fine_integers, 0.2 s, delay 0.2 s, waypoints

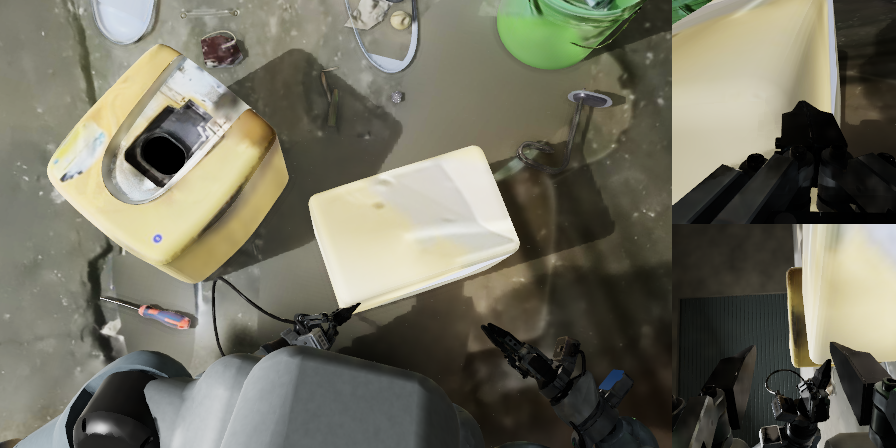R 217 -229 325, 47 88 0, 0 0 -100, 50. L 209 4 262, 72 -65 -24, -69 -68 -24, 0. Camera 104 17 1443, 20 5 -98, 23 -97 0
21735,-22932,32500,-15324,3806,-3828,5029,20904,391,26191,19995,-10776,17195,0

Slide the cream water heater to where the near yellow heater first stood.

21771,-22935,32511,-15304,3825,-3827,5022,23942,3330,27155,20052,-10674,17687,0
